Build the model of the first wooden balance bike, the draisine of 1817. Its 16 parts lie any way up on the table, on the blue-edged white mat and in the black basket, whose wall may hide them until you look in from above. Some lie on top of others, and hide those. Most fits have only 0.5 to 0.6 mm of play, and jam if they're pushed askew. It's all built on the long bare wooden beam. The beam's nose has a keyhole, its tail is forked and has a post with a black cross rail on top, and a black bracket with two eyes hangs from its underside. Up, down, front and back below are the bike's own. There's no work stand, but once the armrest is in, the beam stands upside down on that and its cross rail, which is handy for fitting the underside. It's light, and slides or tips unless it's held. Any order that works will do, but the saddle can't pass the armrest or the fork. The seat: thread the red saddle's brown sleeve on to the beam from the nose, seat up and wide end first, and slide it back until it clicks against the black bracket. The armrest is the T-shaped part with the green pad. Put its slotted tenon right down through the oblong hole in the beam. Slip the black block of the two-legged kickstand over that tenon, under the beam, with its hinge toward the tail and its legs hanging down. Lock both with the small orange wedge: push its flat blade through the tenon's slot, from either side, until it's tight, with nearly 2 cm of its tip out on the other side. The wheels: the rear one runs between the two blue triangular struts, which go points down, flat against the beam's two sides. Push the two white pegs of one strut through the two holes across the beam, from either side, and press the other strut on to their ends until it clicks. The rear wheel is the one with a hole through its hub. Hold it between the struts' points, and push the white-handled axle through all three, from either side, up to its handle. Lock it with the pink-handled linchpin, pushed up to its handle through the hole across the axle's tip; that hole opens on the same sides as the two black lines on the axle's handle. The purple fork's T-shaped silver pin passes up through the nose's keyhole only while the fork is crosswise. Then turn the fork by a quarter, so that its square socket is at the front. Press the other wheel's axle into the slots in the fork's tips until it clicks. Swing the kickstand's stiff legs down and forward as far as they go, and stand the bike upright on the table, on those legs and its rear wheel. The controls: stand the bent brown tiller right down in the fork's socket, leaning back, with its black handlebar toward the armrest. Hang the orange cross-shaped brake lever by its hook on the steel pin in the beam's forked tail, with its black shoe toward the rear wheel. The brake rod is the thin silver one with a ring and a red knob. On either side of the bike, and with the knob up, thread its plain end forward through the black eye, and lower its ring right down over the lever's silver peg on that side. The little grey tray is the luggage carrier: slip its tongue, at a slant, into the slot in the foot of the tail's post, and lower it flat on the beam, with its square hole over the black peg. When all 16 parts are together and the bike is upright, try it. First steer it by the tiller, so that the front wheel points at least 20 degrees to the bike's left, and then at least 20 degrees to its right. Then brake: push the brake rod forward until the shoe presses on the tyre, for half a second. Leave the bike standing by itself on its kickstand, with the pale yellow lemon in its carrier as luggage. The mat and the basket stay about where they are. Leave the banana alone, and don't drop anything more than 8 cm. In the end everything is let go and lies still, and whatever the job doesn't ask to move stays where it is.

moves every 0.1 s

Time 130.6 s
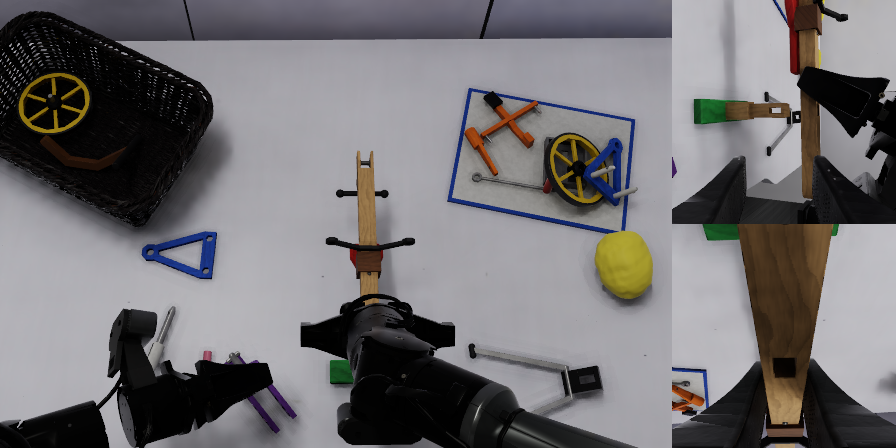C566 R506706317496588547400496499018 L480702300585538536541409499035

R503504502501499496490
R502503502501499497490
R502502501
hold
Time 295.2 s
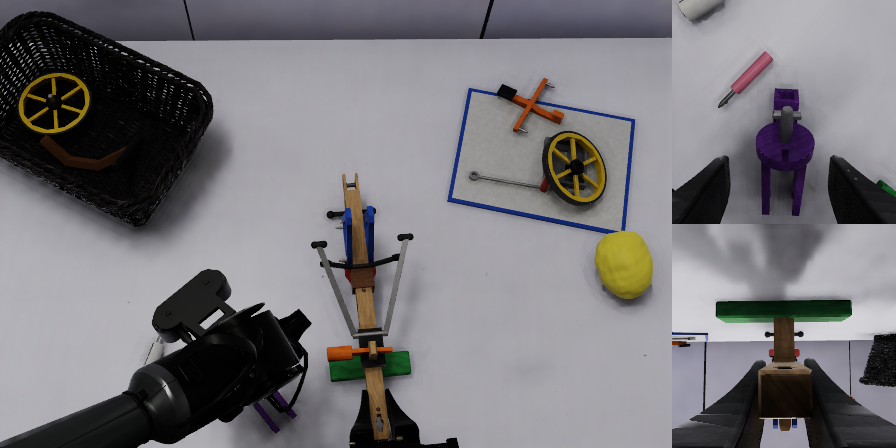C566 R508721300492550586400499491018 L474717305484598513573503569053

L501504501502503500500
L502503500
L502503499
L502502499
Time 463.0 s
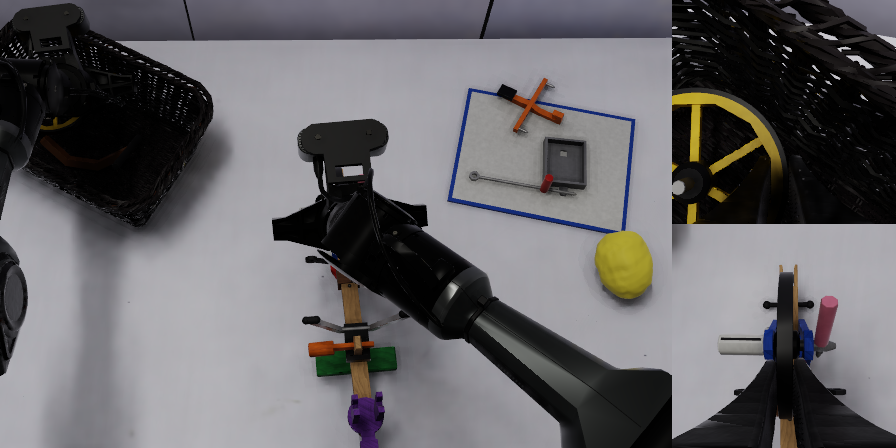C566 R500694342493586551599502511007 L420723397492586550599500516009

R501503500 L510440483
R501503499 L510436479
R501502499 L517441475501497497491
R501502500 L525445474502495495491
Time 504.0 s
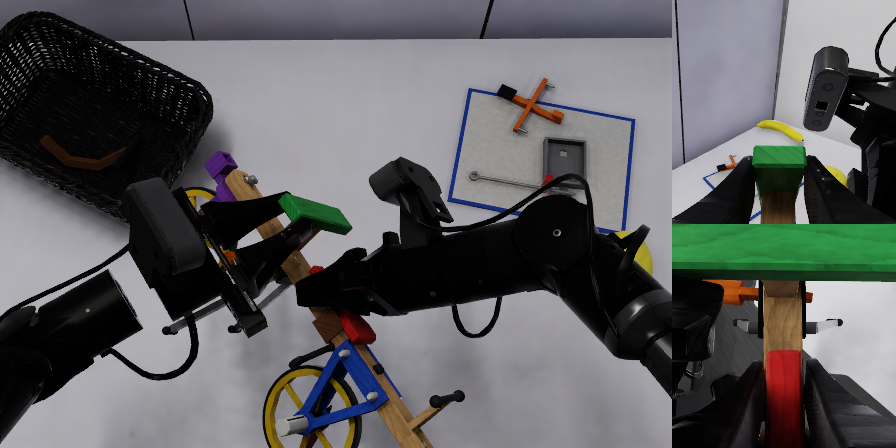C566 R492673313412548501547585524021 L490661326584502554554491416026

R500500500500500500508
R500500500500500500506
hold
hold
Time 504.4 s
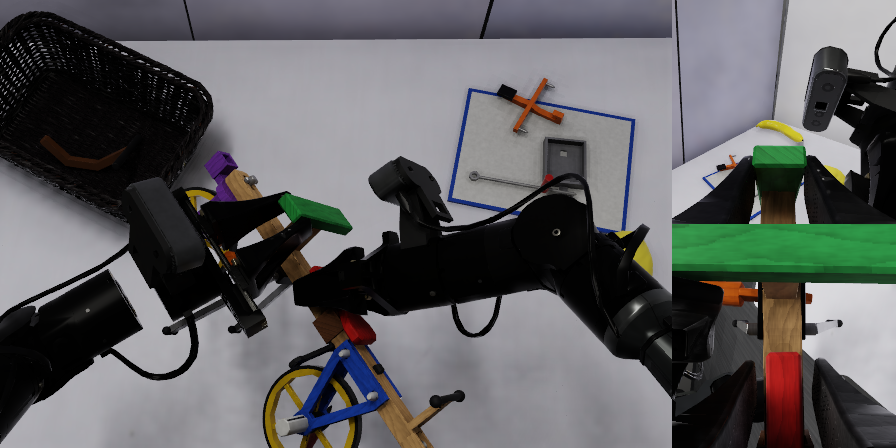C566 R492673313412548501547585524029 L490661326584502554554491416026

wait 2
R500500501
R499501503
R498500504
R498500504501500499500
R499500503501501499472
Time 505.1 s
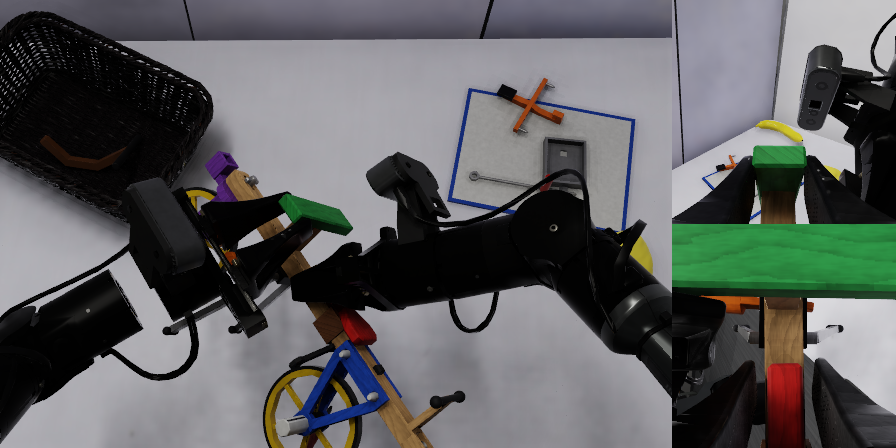C566 R492673314412548501547585524023 L491661326584502554554491416026

R500500502500501499472
R500501501500500499484
R501501501500500499484
R500501501500500499484
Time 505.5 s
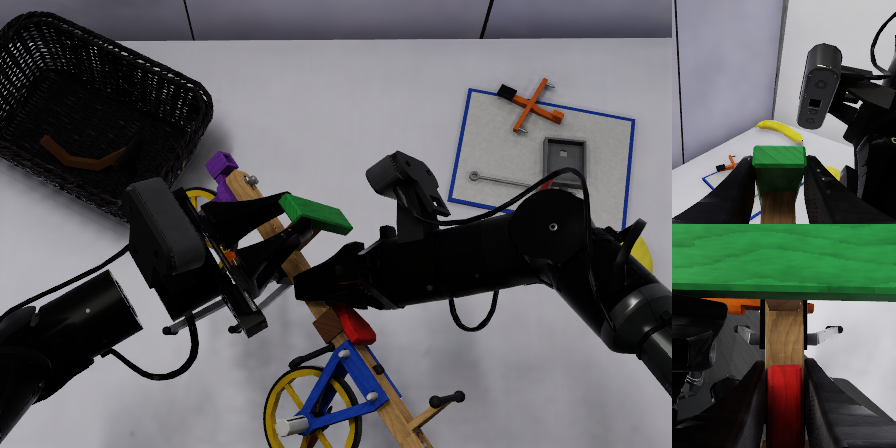C566 R492673314413549501547585525018 L491660326584502554554491416026

hold
hold
hold
hold
L500500500500500500514
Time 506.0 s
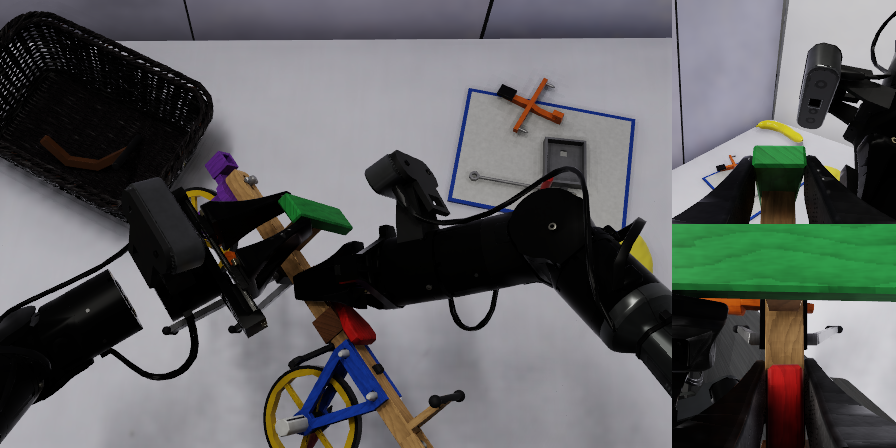C566 R491673314413549501548584525018 L490660326584502554554491416026

L500500500500500500514
L500500500500500500512
R500495498 L499507502499499503500
R499490497500500503490 L498511504498499504500
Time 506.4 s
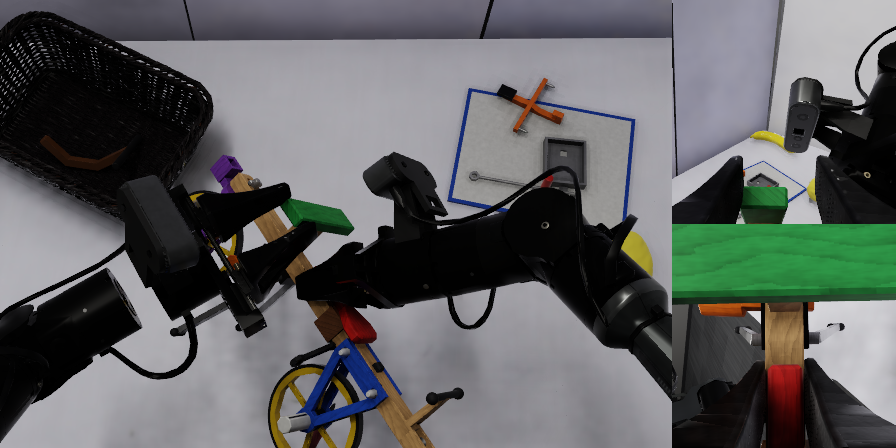C566 R492676315414552502550583524018 L491657325585498553553490416038

R499490497500500503490 L498511504498498504500
R499490497500500503490 L499510503499499504500
R500492497 L499509503499499503500
R500495497 L499506502
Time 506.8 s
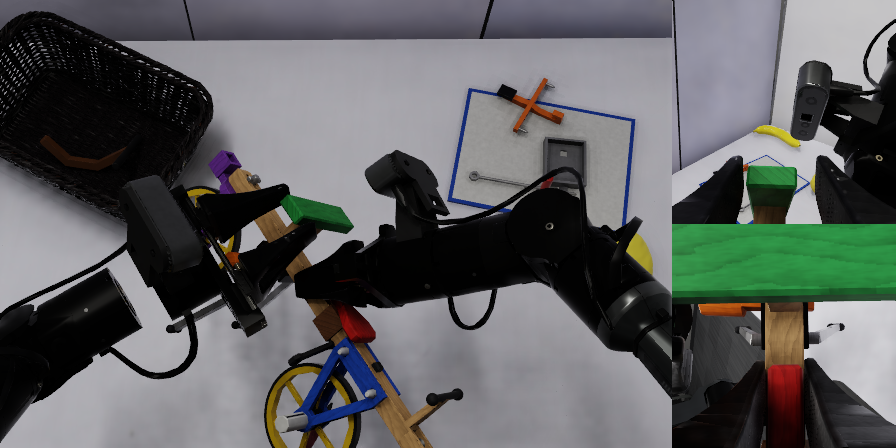C566 R492674315413550502549584524018 L491659325584501554553490416038

R500498498 L499505501
L499504501
L500502501
hold
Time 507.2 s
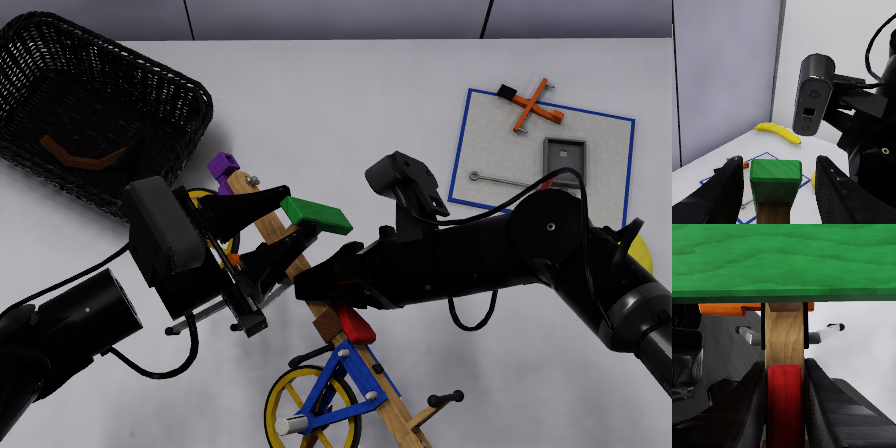C566 R492674314413549502548584524018 L491659325584501553553491416038

hold
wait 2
L492500495
L484501489
L475496486502500501500
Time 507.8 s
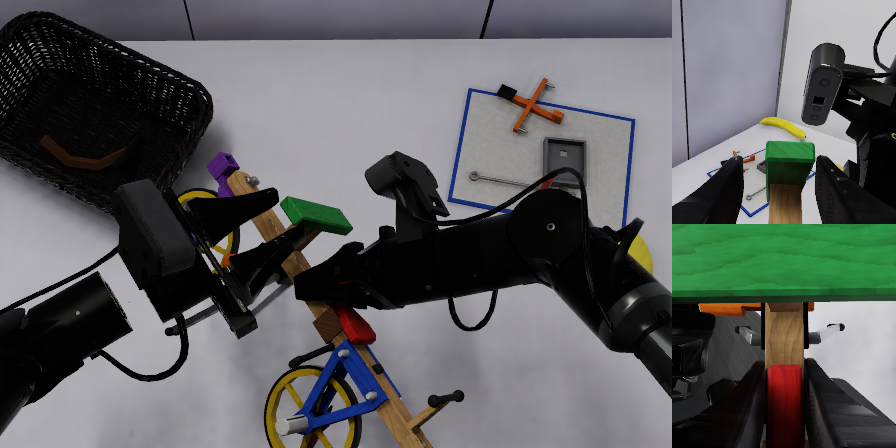C566 R492674314413549502548584524018 L487661325583503555555491417038

L472488484504501502500
R502508498500500495490 L479475497509501503490
R503516497499499490490 L488467508512500505490
R504519497499499488490 L494464514513500504494
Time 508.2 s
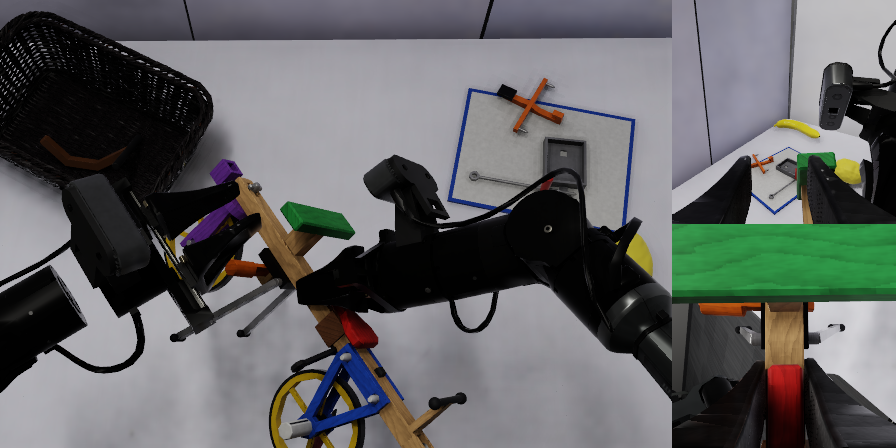C566 R492676313415553501552582524018 L480655326583502556556502417029

R507525498500499483490 L495476521510500505500
R509530500500500479490 L494491527506501506500
R512533504501502476490 L495507527501502505500
R514534508503503475490 L496514522498502504500
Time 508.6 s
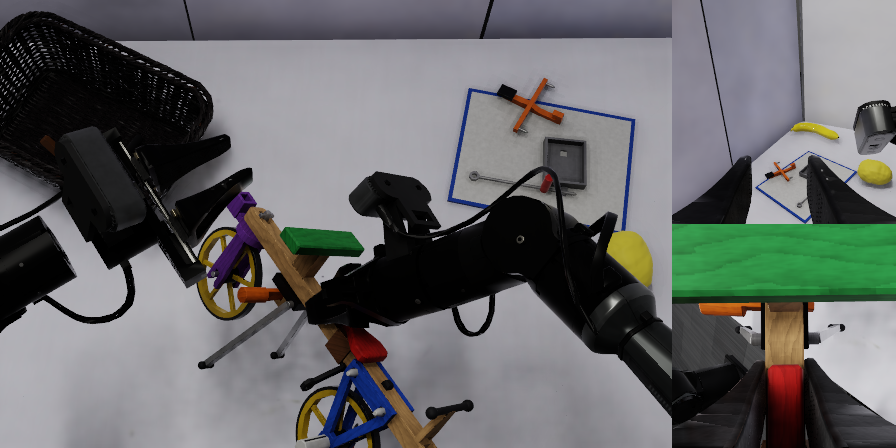C566 R495683311429570498568570524018 L478653335582504557556510418029

R516531513506504476490 L499510511499502502500
R517528516507505476490 L501502503
R517524521510506477490 L502497498
R517520525512507478490 L502495497
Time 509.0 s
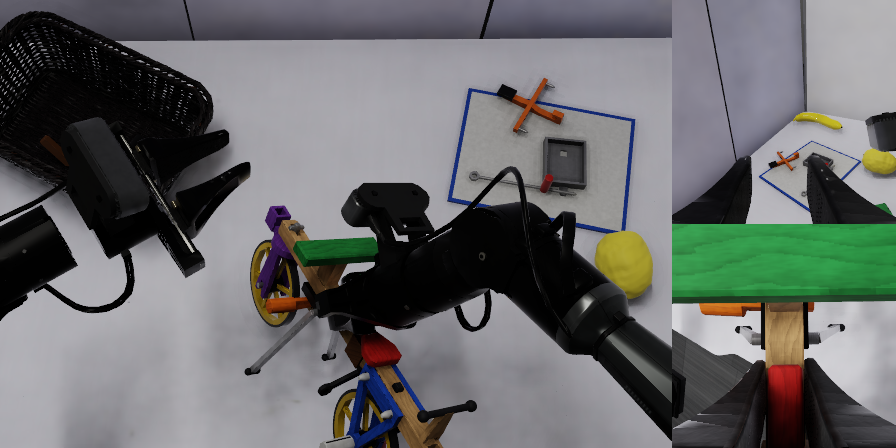C566 R501691313449586503584549525018 L477656338582506556556510418029

R516515529514508480490 L502495497
R515511533516509481490 L502495497
R513507537519509483490 L502495498
R511505540521509485490 L501496499
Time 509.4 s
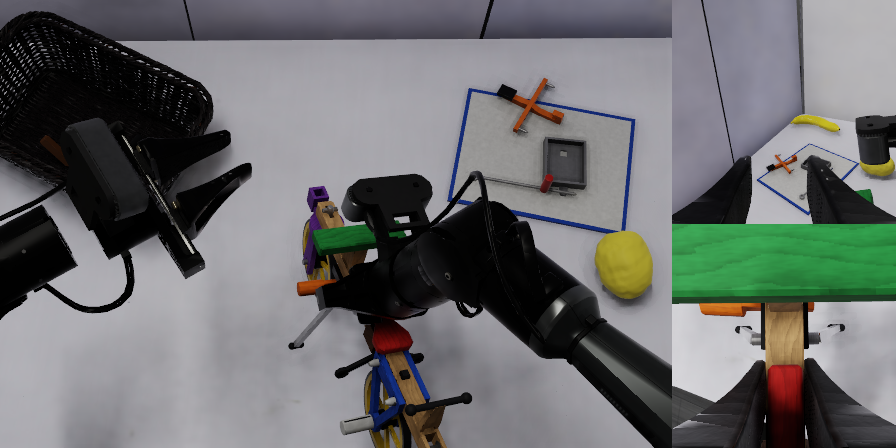C566 R507696320472594519595523523018 L478655337583505555555510417029

R507505539522507488490 L500498500
R503506537520505491490
R500506533518504493490
R498504526515502496490
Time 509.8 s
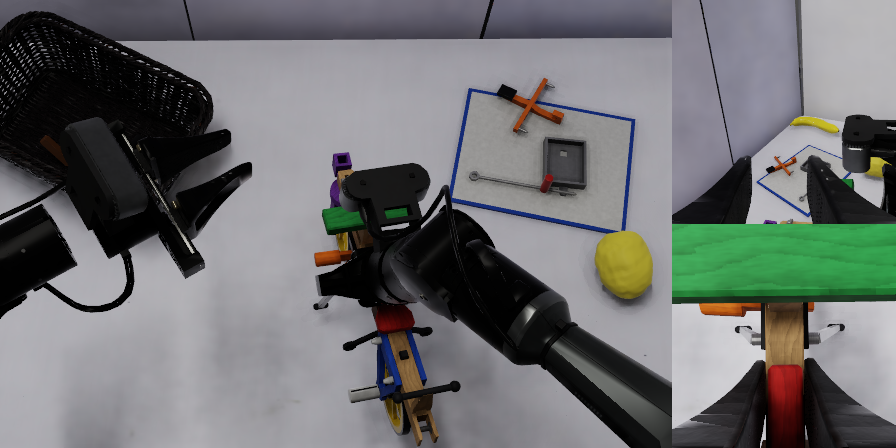C566 R508698327483593532597511521018 L478655337583505555554510417029

R496502523514501497490
R495501520513500498490
R495503519512499498490
R495503519512499498490
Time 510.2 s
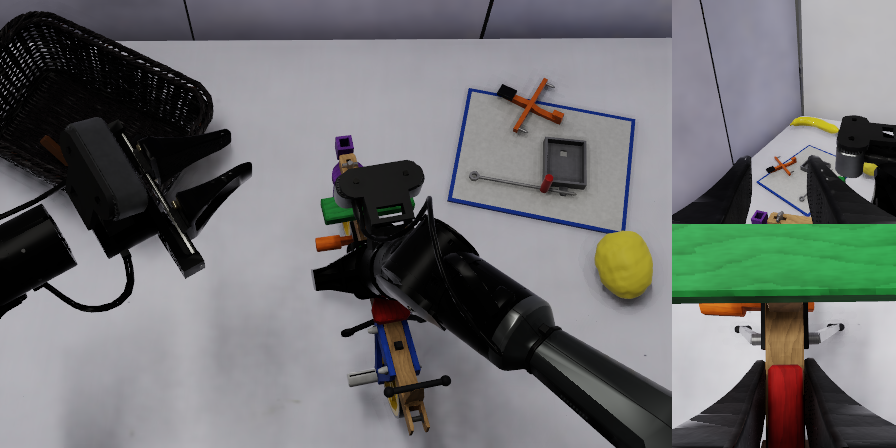C566 R508699330487591540598506520018 L478655337583505555554510417029

R494503518512499498490
R494503518512499498490
R494501515510498499490
R495500512508498500490
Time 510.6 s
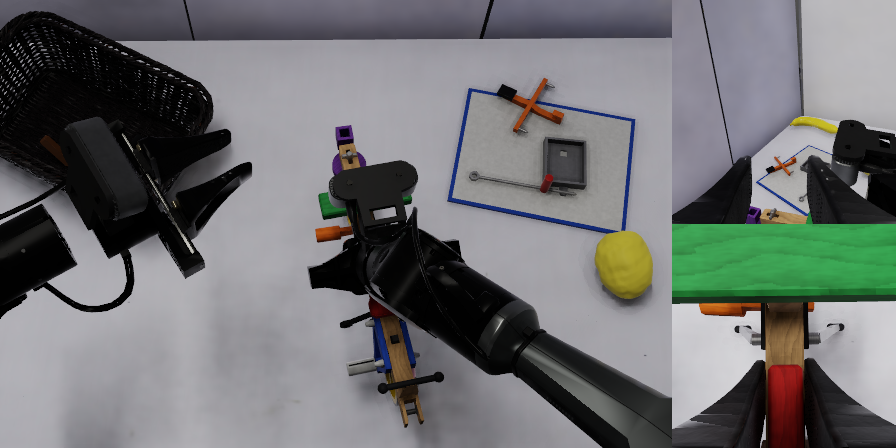C566 R508700333490588546598501520018 L478655337583505555554510417029

R495499510506497501490
R495498509505498501490
R495498509505497501490
R495498508505498501490
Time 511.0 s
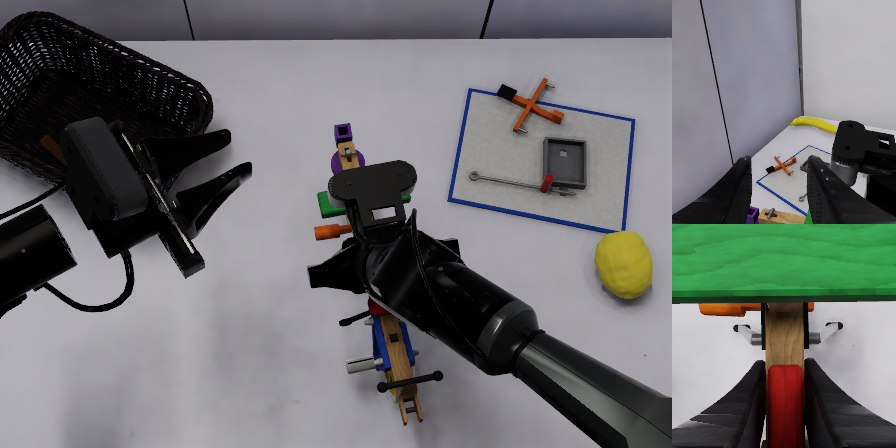C566 R507701333489588547598502520018 L478655337583505555554510417029

R496498507505498501490
R498499505503499500490
R499500502
hold
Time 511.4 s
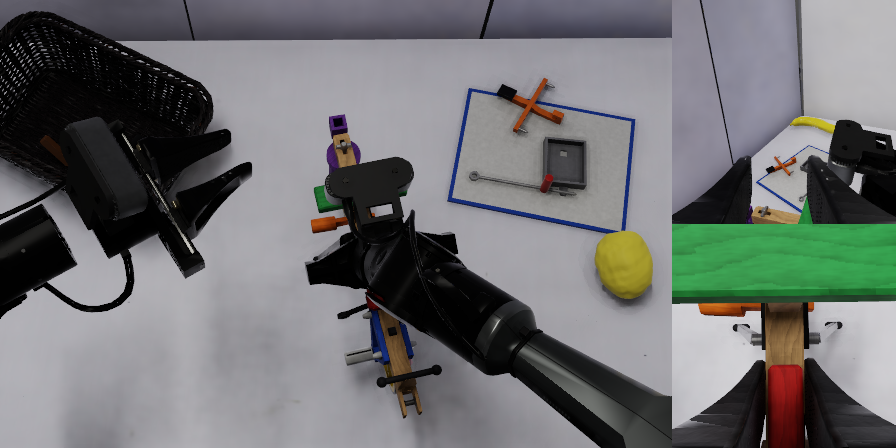C566 R507700335488586549598501522018 L478655337583505555554510417029

hold
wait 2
R500503500 L503509503498502502500
R501508500 L506518506497503504500
R501511500 L509530508495505506500
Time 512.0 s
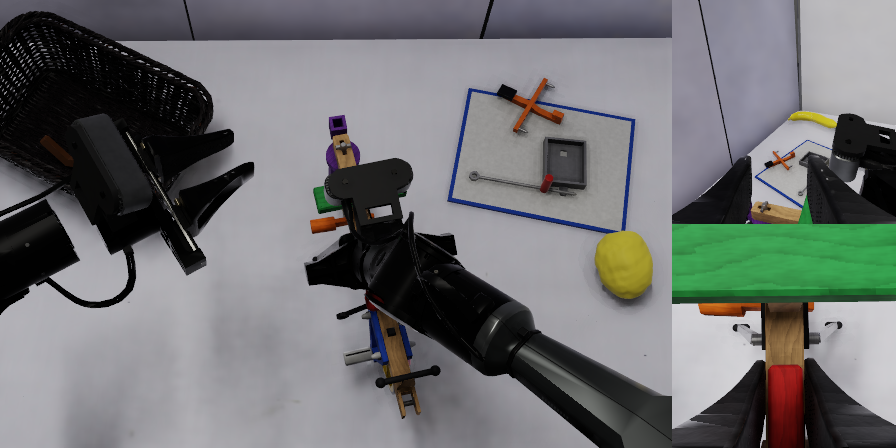C566 R507702335488586550598501522018 L479659339584509553552509415029

R501512500 L511538509494506508500
R501509500 L509529506496505507500
R501506500 L509531505496505507500
R501505500 L509535506496505508500
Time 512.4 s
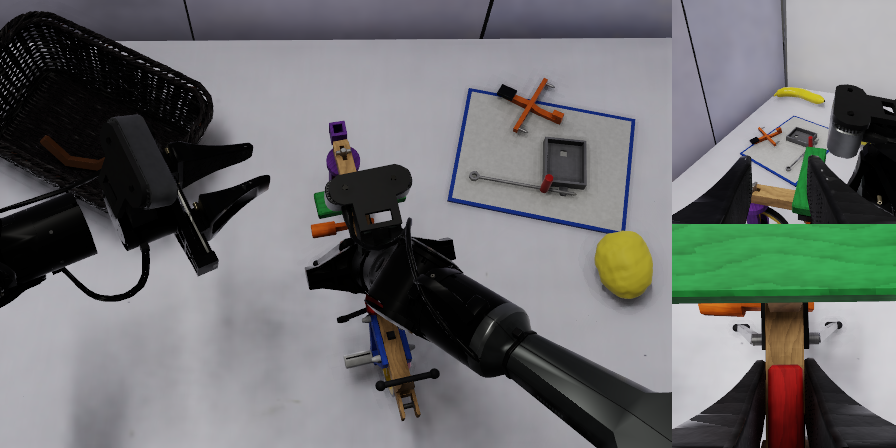C566 R507704335488586550598501522018 L481668340587517547547507412029

R501504500 L510538506496506509500
R501505500 L510542505495506510500
R501505499 L509544504495507510500
R501505499 L509542504495506509500
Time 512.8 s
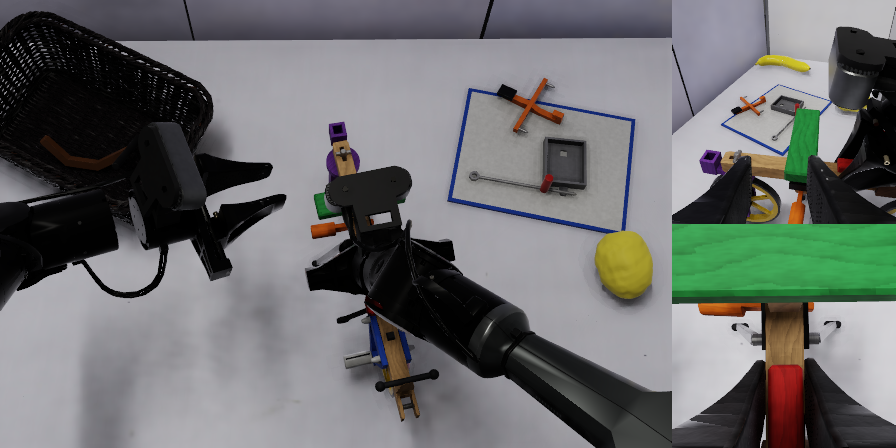C566 R507705335488586550598501522018 L484681342588527539539505408029

R501504499 L508543502496507509500
R501503499 L508542501496507509500
R501503499 L507540500496507509500
R501503499 L505527499498504506500
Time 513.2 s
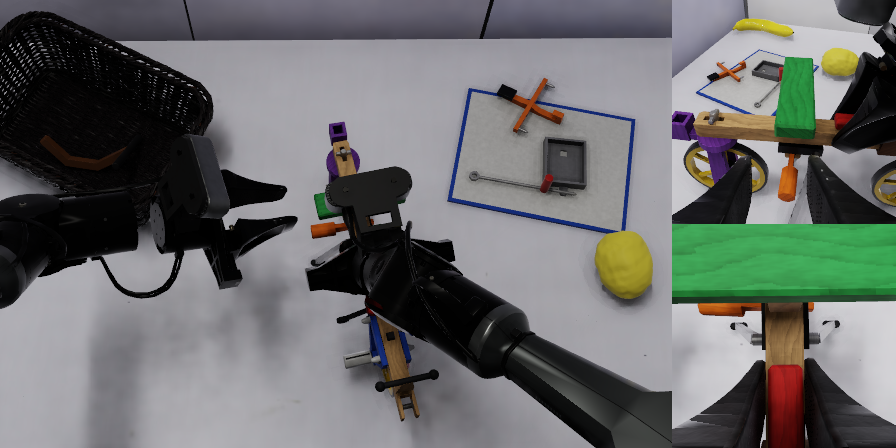C566 R507705335488586550598501522018 L486695342588537529531502405029

R501503499 L504523498499504505500
R501503499 L504520499499504505500
R501503499 L504521498499504505500
R501503499 L504519498499504505500
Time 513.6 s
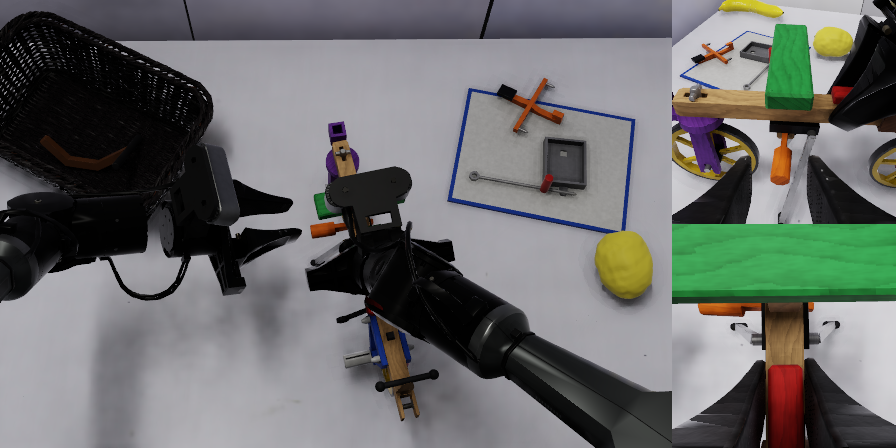C566 R507705335488586550598501522018 L487700341588540526528501404029

R501503499 L503515498499502504500
R501502499 L503512499500502503500
R501502499 L503511499500502503500
R501502499 L502511499500502503500
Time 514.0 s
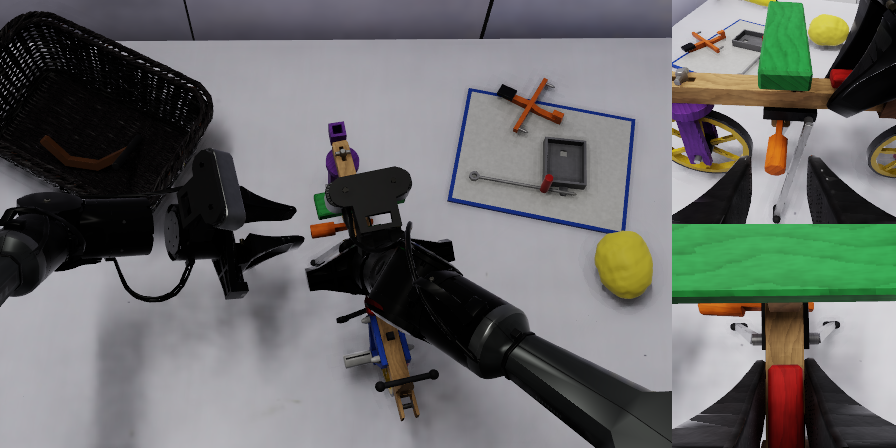C566 R507705335488586550598501522018 L487704341588542523526500403029

R501502499 L502512499500502503500
R501502499 L502512499500502503500
R501502499 L502509499501502503500
R501502499 L502506499501501503500
